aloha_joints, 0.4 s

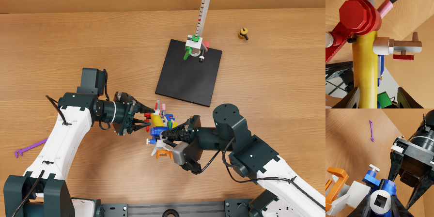R joints 36 63 35 -2 -41 -72, 196 25 214, 16 91 -39, 68 19 71, 22. L joints -7 87 57 -48 58 -60, 262 72 180, 0 -86 -50, 73 -34 60, 39. Camera 34 43 928, 32 -1 -95, -3 -100 0
[-0.128, 1.512, 0.987, -0.832, 1.021, -1.052, 0.42, 0.631, 1.103, 0.602, -0.039, -0.718, -1.253, 0.23]

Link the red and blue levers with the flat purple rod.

[-0.046, 1.528, 1.032, -0.953, 0.909, -0.809, 0.42, 0.631, 1.099, 0.622, -0.035, -0.730, -1.269, 0.00]
